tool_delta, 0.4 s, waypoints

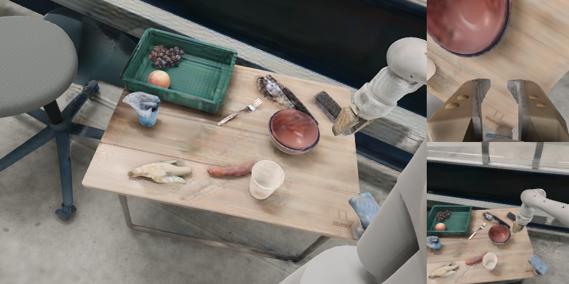R 448 717 553, -22 97 -8, 92 24 30, 38. Camera 859, 10 82 56, 99 -12 0

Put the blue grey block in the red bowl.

R419494496488500497521
